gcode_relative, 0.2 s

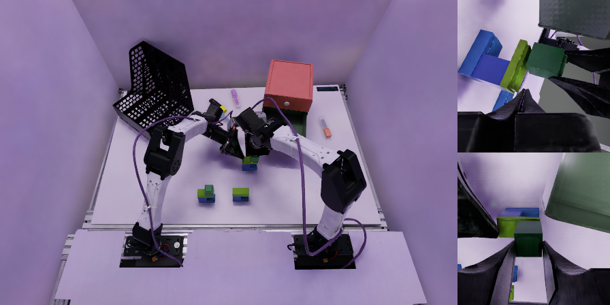R 318 -73 118, 47 3 -88, 5 -100 -1, 31. L 327 -24 85, -32 -88 -35, -9 -34 94, 0. Camera -185 8 952, 52 2 -86, 0 -100 -2

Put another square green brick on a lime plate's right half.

T1 G91 G1 X-0.7 Y0.3 Z-0.9 A0.0 B0.0 C0.0 S17.3
